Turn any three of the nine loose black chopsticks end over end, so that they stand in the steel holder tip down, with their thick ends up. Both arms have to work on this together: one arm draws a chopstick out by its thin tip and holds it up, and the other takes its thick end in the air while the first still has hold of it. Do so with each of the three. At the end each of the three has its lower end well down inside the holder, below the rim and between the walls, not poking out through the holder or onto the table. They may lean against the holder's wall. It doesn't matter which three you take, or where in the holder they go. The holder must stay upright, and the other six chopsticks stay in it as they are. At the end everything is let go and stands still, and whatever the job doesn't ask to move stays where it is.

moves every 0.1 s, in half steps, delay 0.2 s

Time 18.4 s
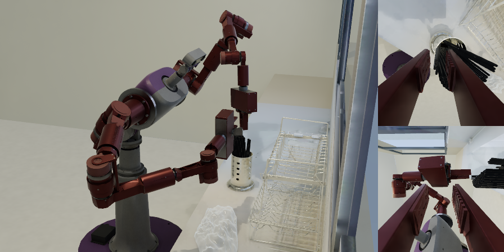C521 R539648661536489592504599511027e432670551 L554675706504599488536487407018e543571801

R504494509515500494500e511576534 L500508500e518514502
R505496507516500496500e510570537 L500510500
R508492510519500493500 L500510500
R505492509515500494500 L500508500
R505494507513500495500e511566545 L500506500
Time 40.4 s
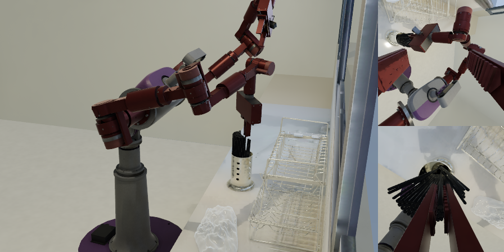C521 R555675689501600509528508404006e503612609 L568582728473564428477423440071e565597841

R500506500
R500508500
R500506500
R500506500
R500506500
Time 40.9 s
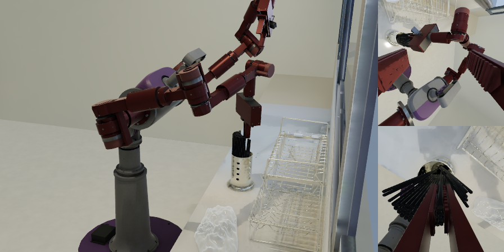C521 R554677689501600509528508404006e504613608 L568582728473564428477423440071e565597841

R500506500
R500506500
R500506500
R501504502
R500504500
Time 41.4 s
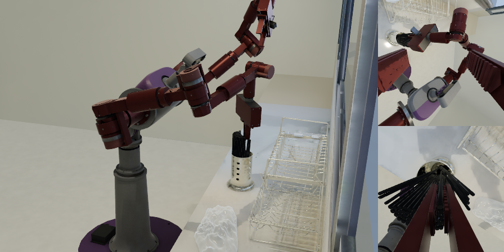C521 R554678689501600509528508404006e504614608 L568582728473564428477423440071e565597841

R500506500
R500506500
R498504501
R498504501
R500506500
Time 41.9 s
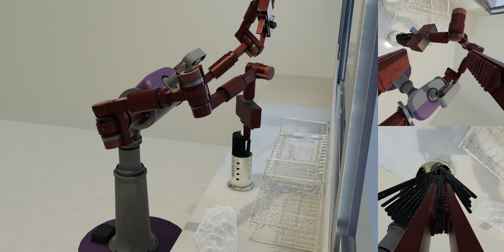C521 R554679689501600509528508404006e504614608 L568582728473564428477423440071e565597841

hold
hold
hold
hold
R500500500498500501514
R500500500498500501507
